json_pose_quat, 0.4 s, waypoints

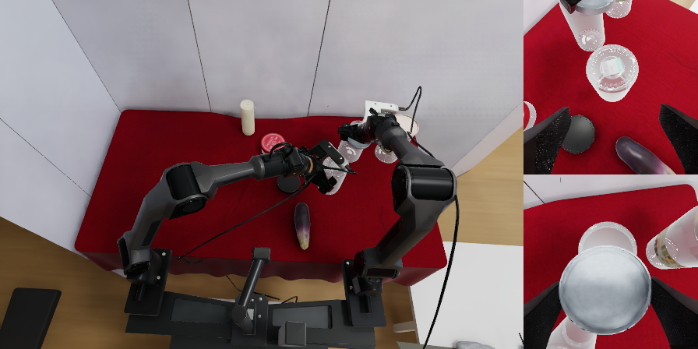R 426 -324 172, 50 -5 -87, -11 -99 -1, 89. L 282 -186 177, 37 -48 -80, -79 -61 0, 99. Camera -195 -33 976, 50 3 -87, 5 -100 0
{"right": {"position": [0.426, -0.324, 0.172], "rotation": [0.009, 0.964, -0.056, 0.259], "gripper": 0.089}, "left": {"position": [0.282, -0.186, 0.177], "rotation": [0.140, 0.850, -0.420, 0.284], "gripper": 0.099}}

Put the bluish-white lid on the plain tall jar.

{"right": {"position": [0.430, -0.328, 0.173], "rotation": [0.015, 0.962, -0.053, 0.267], "gripper": 0.076}, "left": {"position": [0.285, -0.190, 0.183], "rotation": [0.145, 0.847, -0.417, 0.295], "gripper": 0.100}}
